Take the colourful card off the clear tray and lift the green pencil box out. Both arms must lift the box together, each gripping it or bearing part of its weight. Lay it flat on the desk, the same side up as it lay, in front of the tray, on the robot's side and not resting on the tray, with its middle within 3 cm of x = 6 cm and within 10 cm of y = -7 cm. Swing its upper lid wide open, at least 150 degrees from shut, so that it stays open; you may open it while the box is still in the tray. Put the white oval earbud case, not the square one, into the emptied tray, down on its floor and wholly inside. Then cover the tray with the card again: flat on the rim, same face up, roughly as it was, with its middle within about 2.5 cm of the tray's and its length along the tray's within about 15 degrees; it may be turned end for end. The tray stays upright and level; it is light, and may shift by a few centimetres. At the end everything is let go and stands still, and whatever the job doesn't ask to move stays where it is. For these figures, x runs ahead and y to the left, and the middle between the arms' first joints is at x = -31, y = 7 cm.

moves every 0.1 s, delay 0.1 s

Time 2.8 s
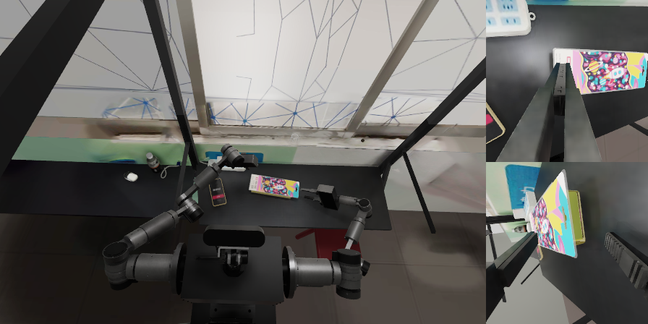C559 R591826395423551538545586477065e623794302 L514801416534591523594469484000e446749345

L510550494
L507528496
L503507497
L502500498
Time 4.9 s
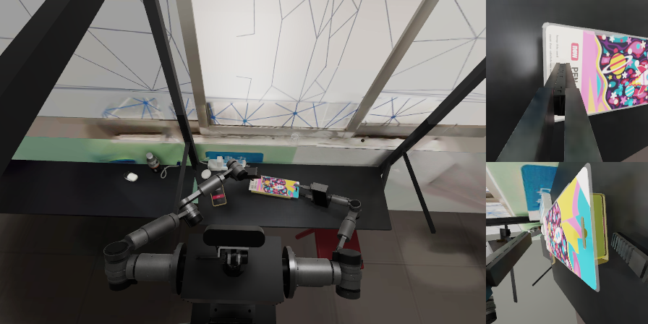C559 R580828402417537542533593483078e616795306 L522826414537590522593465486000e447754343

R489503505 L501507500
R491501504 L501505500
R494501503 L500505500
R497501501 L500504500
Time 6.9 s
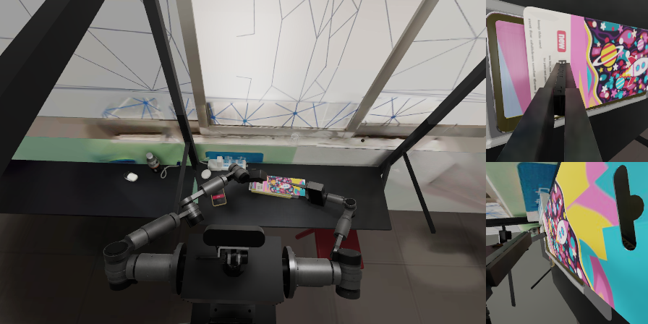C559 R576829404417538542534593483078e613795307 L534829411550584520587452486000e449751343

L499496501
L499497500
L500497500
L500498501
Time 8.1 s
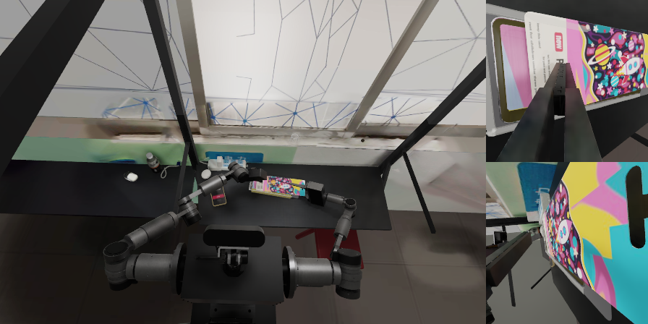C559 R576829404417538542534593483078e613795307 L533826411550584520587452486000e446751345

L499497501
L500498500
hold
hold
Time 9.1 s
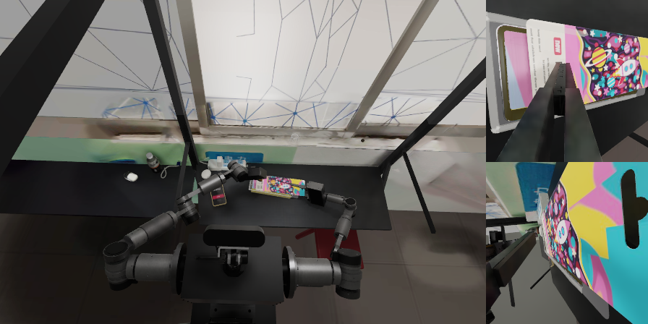C559 R577829404418539542535592482065e614794308 L532824412549585520587453486000e445751346

R511501501 L492497502
R510501502498500497479 L492497502501500502500
R513502501498500496479 L490496502501500503500
R515501501499500497489 L490496502501500504500
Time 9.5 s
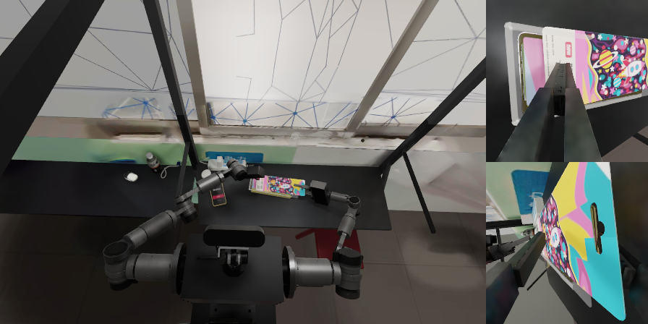C559 R583830405420543541539590480046e617793309 L528822413545587521589457486000e443750347

R511501501499500498500 L492497502500500503500
R511501501499500497481 L492497502500500503500
R513501501498500496482 L489496503501500504500
R514501502498500497491 L488495503501500504500
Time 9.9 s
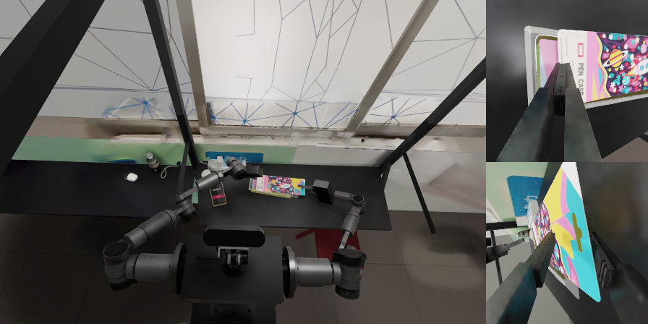C559 R588830405422548540543588479028e620791311 L524821414540589521591462486000e442750348

R507495502501500502485 L489495503501500503500
R500488501503500505486 L490496502501500503500
R498486501503500506493 L490497502500500504500e502500499
R498490500502500505500 L492497502e504500498
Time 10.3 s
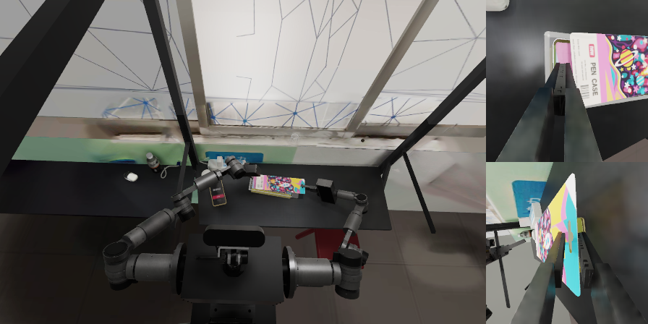C559 R590827406420545541540589480012e622790312 L519820415535591523593467486000e440750349

R499489500502500505500 L497498501
R499487500503500507500
R499486500504500507500
R500490501503500505500
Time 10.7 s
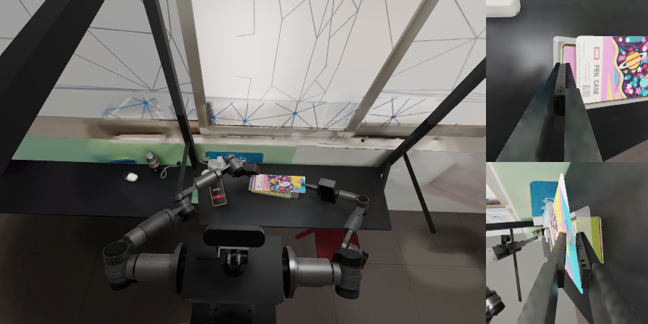C559 R590822406417536542532593484010e622789312 L518819416534591523594469486000e441750348

R500491500502500505490
R500489500502500505490
R500490500503500505500
R500491500503500504500
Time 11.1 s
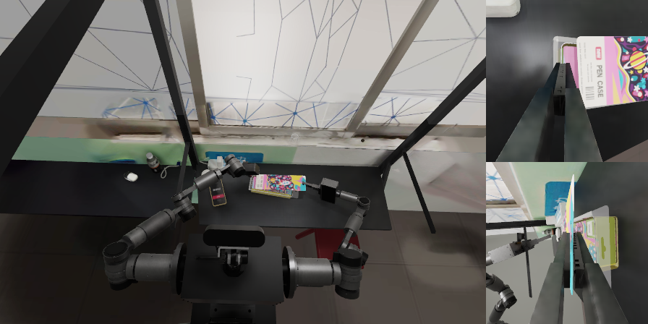C559 R590817406414527544524596488003e622789312 L518819416534591523594469486000e441750348

R500493500502500503500
R500493500
R500493500
R500494500
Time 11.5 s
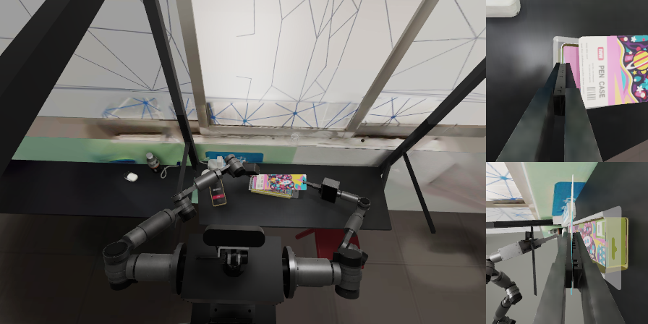C559 R590814406413523544521597490002e622789313 L518819416534591523594469486000e441750348

R500495500
R500496500
R500496500500500501499
R500496500
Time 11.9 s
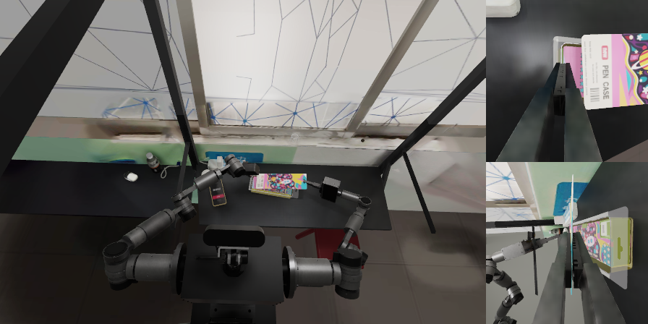C559 R590812406413523544521597490002e622789313 L518819416534591523594469486000e441750348

R499497500
R500497500500500501499
R500497500
R500497500
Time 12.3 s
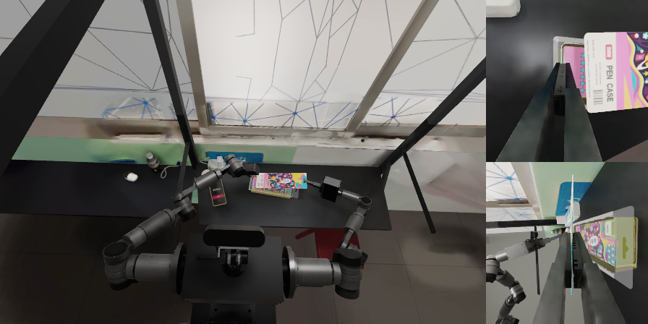C559 R589811406413522544520598490002e621789313 L518819416534591523594469486000e441750348

R500498500
R500498500501500501499
R500497500
R500497500
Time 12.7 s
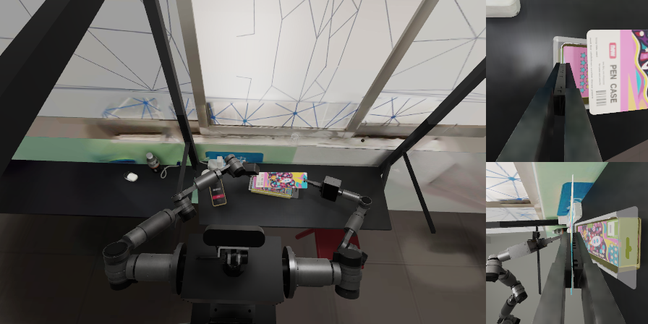C559 R590810406413521544519598491002e621789313 L518819416534591523594469486000e441750348

R500498500
R500498500
R500497500
R500497500500500501499
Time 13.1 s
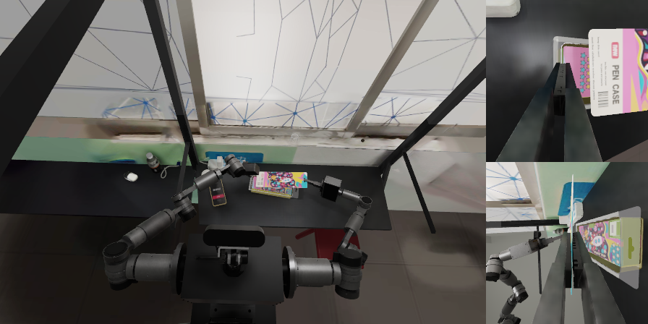C559 R590809406413521544519598491002e621789313 L518819416534591523594469486000e441750348

R500498500
hold
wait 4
R516502480502511502499
R531505460504523503499
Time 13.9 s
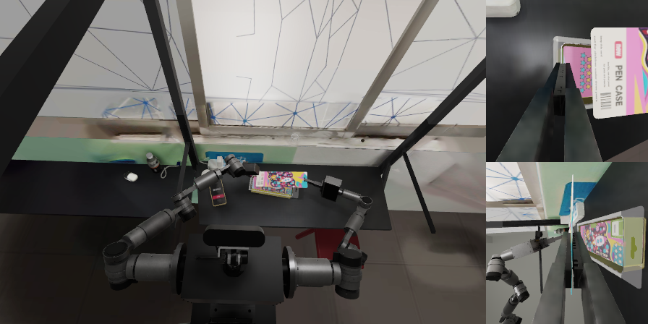C559 R591807405414518548517598492002e620791308 L518819416534591523594469486000e441750348

R534509451504526502499
R536512450503526503499
R535509451503526503499
R536510451503526504499
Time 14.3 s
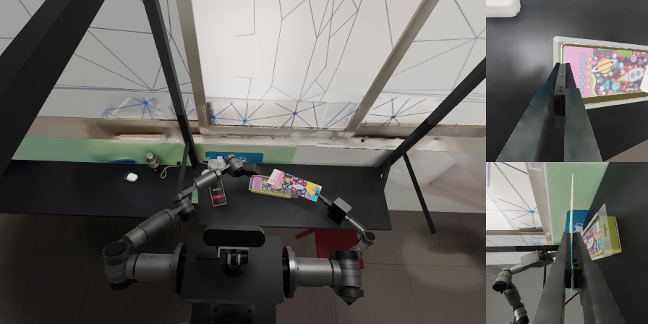C559 R605810385437511577510599493002e607801275 L518819416534591523594469486000e441750348

R537511450503526504499
R535510451503526504499
R533512453503526503499
R533514455503527503499
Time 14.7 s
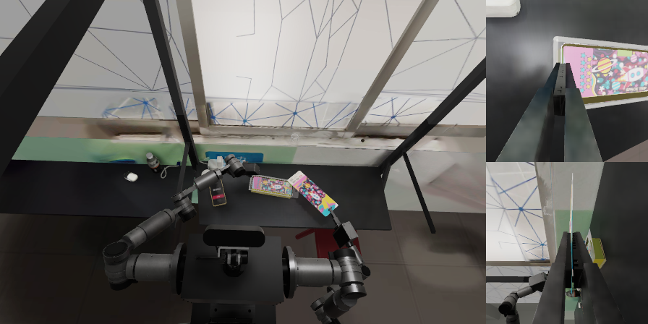C559 R621813365471503596503600498002e586799254 L518819416534591523594469486000e441750348

R523522465502517503499
R517530474501507502499
R512536483
R509541488
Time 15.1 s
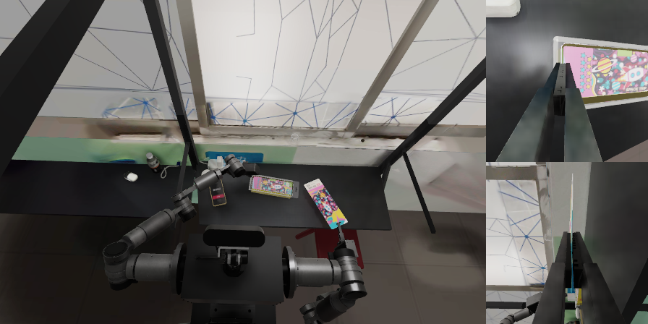C559 R631824351493500600500600500002e576797251 L518819416534591523594469486000e441750348

R506536491
R505530494
R503521498
R501514499
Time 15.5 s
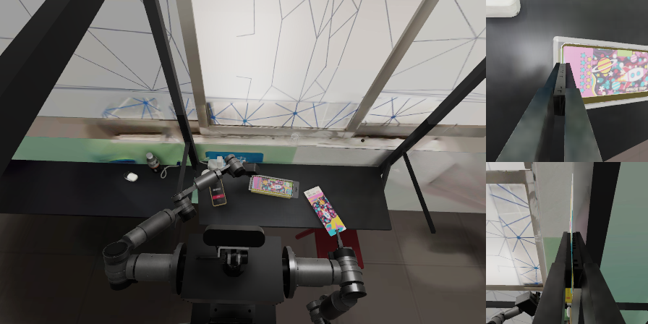C559 R633838347493500600500600500002e583799253 L518819416534591523594469486000e441750348

R500506500500500500515
R500501500500500500515
R500500500500500500508
hold
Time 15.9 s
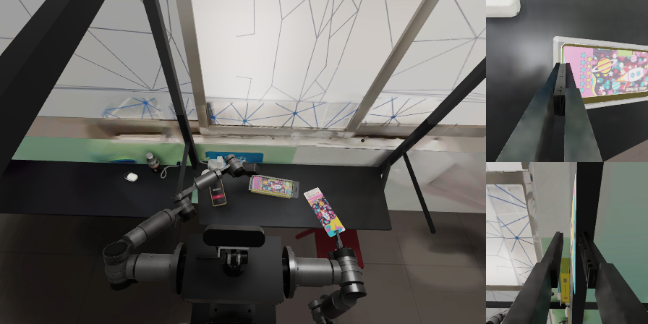C559 R634840347493500600500600500016e585799254 L518819416534591523594469486000e441750348

hold
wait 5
R501500480
R503500460
R504490461493501499506
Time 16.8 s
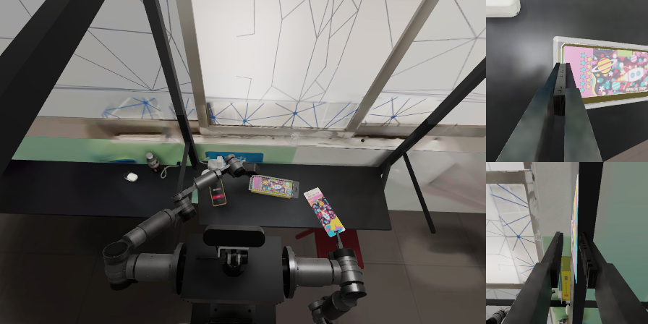C559 R634840342493500600500600500016e584798251 L518819416534591523594469486000e441750348

R502478470487500499506
R498463483477500497517
R496453493469500497514
R487460504475493486514
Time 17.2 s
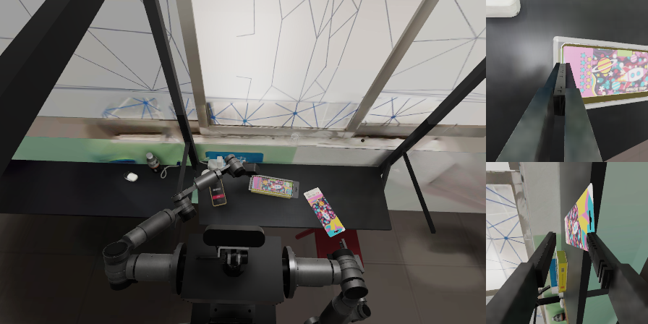C559 R634828331493525596500597474033e578790237 L518819416534591523594469486000e441750348

R479475513484485478508
R472487522489481475509
R467492530493476471506
R465496532494475471508
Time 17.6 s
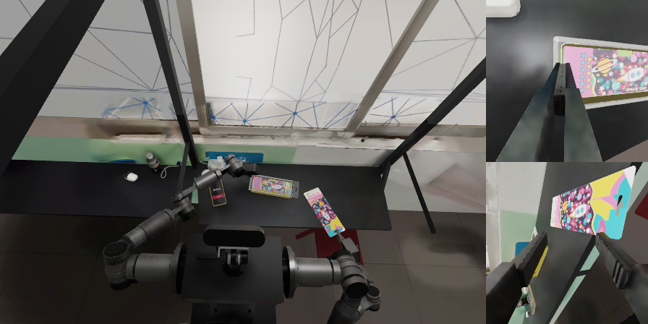C559 R623818338486551585538582457048e582784227 L518819416534591523594469486000e441750348

R464496534494475471505
R463495534494476470508
R464495534494475469506
R463494535495475471508
